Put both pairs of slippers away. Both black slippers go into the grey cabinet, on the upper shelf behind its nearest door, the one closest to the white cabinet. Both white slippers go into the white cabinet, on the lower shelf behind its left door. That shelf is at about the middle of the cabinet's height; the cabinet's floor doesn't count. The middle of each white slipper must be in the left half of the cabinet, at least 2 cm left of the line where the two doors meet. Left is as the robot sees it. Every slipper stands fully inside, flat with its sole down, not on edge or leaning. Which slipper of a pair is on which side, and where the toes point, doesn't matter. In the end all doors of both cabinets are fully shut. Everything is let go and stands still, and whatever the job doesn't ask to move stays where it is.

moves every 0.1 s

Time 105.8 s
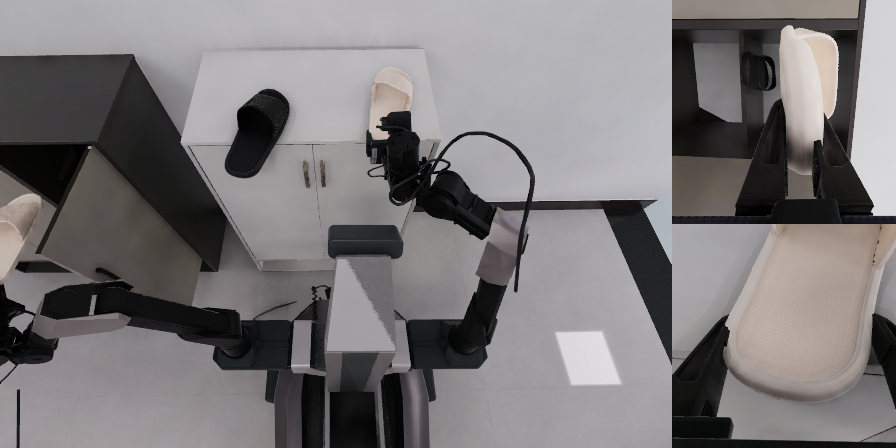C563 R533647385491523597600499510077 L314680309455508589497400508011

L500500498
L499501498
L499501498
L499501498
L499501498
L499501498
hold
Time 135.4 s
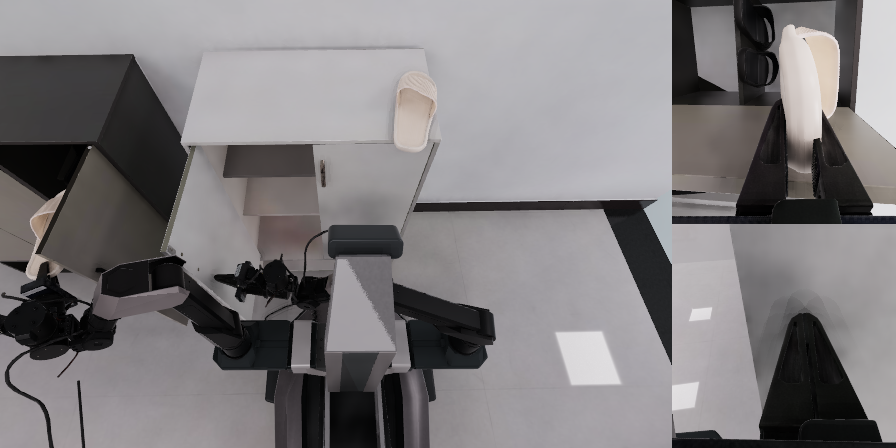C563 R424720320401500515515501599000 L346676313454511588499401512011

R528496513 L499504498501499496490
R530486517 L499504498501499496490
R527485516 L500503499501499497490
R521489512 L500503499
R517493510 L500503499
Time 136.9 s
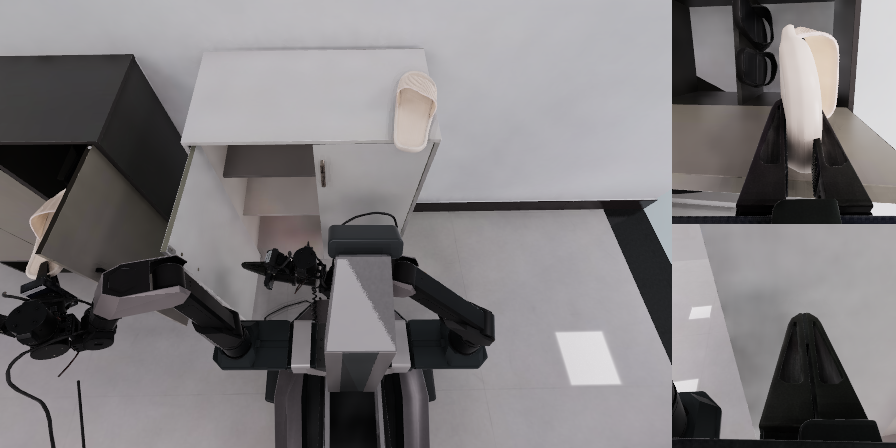C563 R441714327401500515515501599000 L346675313454511588498401511011

R502501503 L499505498501499497490
R501501503 L499505498501500497490
R501501503 L499505498501500497490
R501501503 L499505498501499496490
R501501503 L499506498501499496490
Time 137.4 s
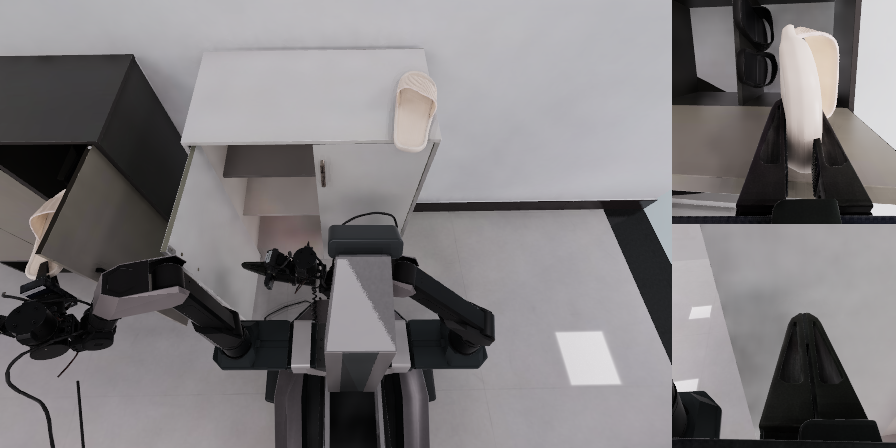C563 R441714327401500515515501599000 L346676313454511588498401511011

R501501503 L500505499501499496490
R501501503 L500504499501500497490
R501501503 L500504499501500497490
L500504499
L500505499501499497490
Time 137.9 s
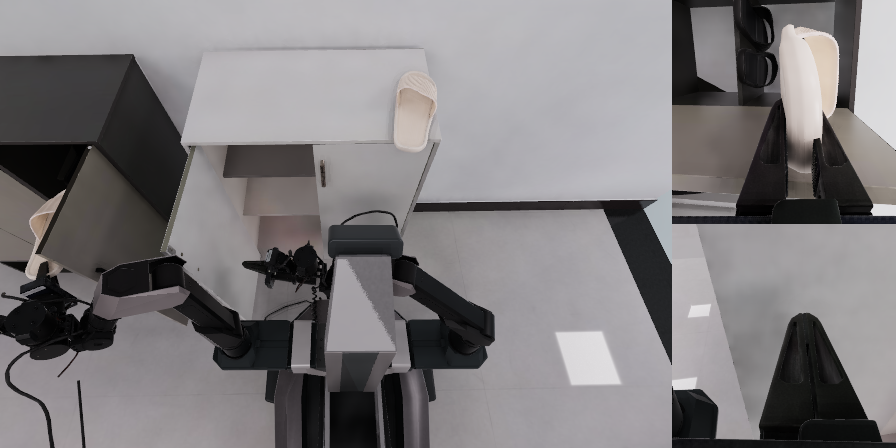C563 R441715328401500515515500599000 L346675313454511588498401512011

L500505499501499496490
L499505498501499496490
L500504499501500496490
L500503499501500497490
L500504499501500497490
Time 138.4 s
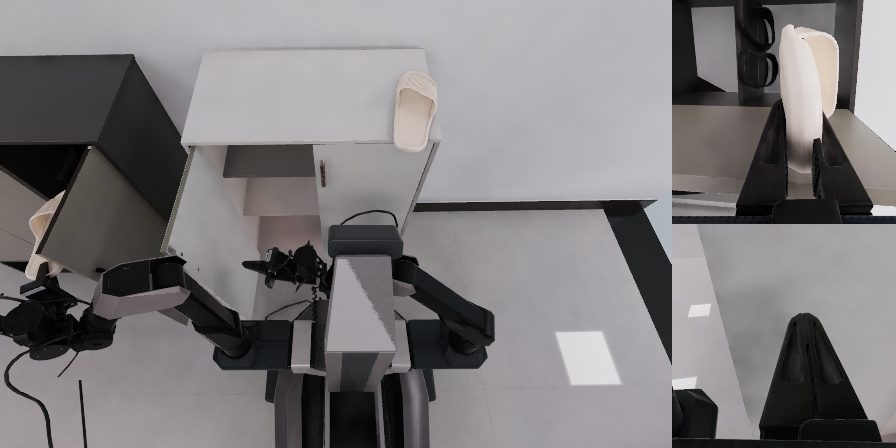C563 R441715328401500515515499599000 L345676312454511588498401512011

L500504499501500497490
L500505499501499497490
L500505499501499497490
L500505499502500496490
L500505499502500496490
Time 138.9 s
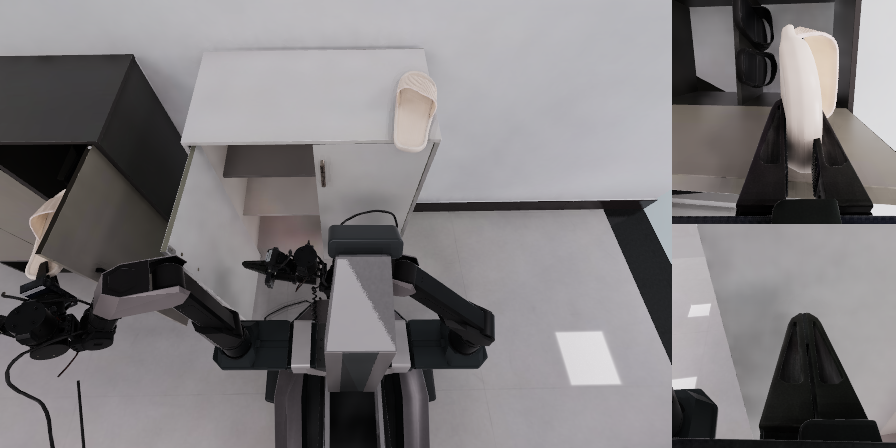C563 R441715328401500515515499599000 L346675313454511588498401511011

L500506498501500497490
L500506498501499496490
L499505498501499496490
L499506499501499496490
L500504499501500497490
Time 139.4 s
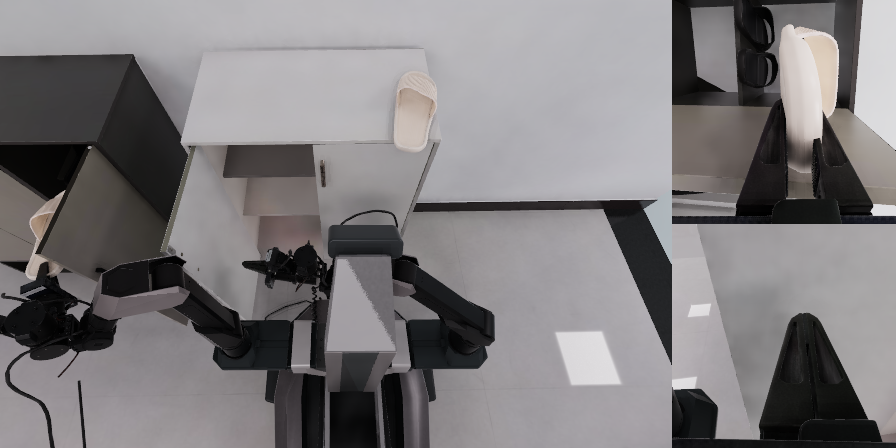C563 R441715328401500515515499599000 L346676313454511588498401511011

L500504499501500497490
L500505499501500497490
L500505498501499496490
L500505499501499496490
L500505499501500496490
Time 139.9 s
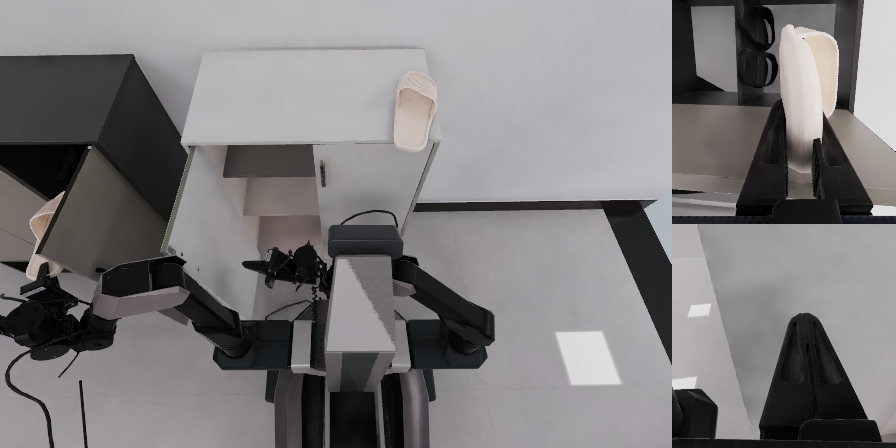C563 R441715328401500515515499599000 L345676312454511588497401511011

L500503499
L500504499
L500504499
L500504499501499497490
L500504499501499497490
R511489509503503497540 L497494486502497497490
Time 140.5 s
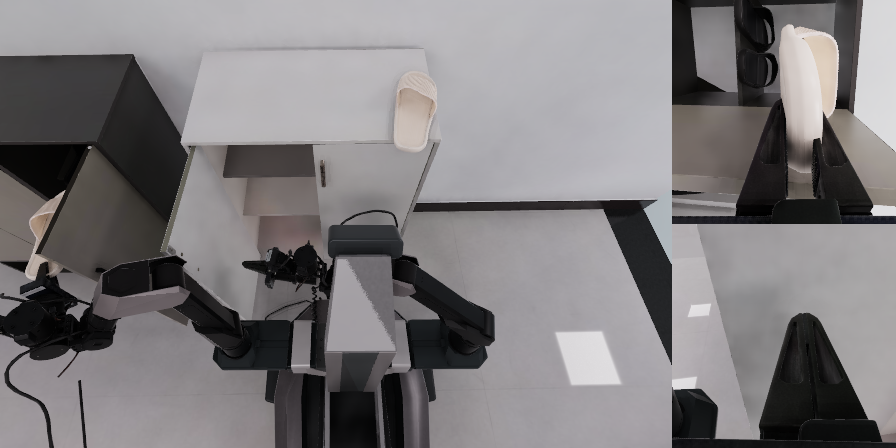C563 R442715328401501515515498599005 L345675312453511588497401511011

R521479519507505493540 L493482474502494498490
R533463529510507492534 L490471461501491500490
R540453534512509492514 L490465455502489499490
R544451535513509491500 L499459458502487500490
R545452533513509491500 L509455464502487500490
